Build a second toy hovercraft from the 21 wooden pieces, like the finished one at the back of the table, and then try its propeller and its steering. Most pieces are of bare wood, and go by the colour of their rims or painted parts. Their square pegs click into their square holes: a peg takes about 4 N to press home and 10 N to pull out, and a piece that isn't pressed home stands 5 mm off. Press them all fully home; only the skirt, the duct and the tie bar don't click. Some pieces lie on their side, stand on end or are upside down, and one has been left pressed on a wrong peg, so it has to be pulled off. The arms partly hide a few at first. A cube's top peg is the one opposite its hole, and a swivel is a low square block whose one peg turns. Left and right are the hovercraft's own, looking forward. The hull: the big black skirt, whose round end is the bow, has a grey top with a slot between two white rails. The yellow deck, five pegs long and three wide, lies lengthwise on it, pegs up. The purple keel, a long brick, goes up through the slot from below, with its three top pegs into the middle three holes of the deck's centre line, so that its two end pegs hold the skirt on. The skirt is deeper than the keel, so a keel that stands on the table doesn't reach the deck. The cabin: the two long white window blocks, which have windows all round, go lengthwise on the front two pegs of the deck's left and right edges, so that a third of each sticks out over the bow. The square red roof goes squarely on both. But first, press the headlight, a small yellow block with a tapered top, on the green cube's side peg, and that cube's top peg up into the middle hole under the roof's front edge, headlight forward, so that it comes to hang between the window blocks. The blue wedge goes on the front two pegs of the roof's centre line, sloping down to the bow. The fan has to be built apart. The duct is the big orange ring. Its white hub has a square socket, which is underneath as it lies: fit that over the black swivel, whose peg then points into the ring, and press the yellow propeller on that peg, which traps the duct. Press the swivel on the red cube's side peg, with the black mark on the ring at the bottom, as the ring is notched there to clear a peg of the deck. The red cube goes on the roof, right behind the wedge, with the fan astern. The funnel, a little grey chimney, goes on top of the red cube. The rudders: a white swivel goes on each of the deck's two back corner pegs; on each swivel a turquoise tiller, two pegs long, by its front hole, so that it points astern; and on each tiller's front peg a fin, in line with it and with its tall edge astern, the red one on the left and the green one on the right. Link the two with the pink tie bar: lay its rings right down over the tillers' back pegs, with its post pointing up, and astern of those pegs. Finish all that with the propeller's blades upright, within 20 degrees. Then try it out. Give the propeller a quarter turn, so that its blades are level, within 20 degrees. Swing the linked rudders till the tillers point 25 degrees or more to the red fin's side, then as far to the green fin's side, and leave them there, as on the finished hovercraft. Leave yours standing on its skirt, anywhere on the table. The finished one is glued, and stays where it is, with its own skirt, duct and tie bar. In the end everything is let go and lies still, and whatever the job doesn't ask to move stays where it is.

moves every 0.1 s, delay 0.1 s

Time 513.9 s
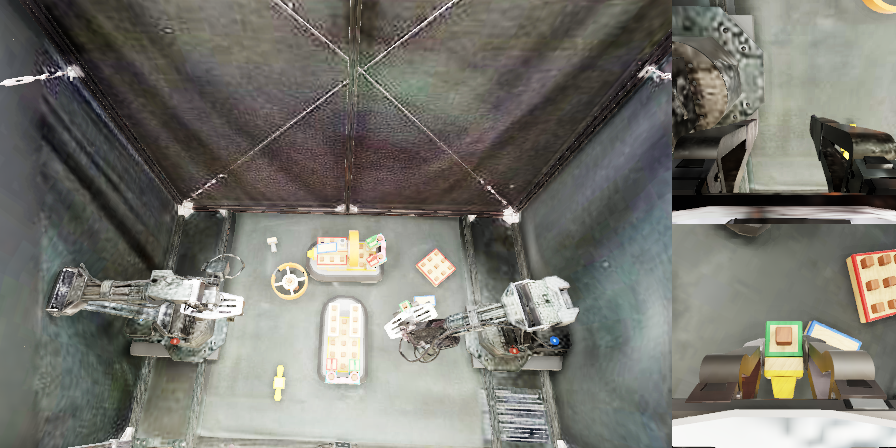C564 R553792320504584554588472538030 L423759305501600500400501503045

R485493504506493521490
R484497501505492521490
R487508498503492518490
R490515496502493513490
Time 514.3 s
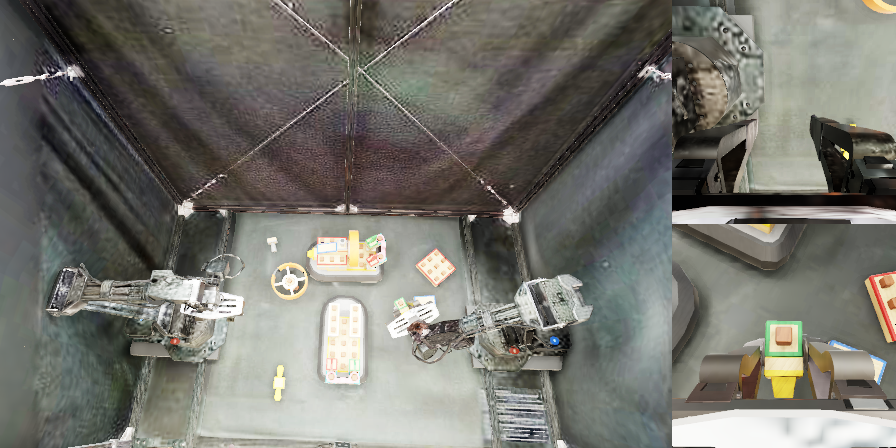C564 R549791321479579557590493542030 L423759305501600500400501503045

R492516496501494509490
R496516498501496503490
R498515499
R499514500
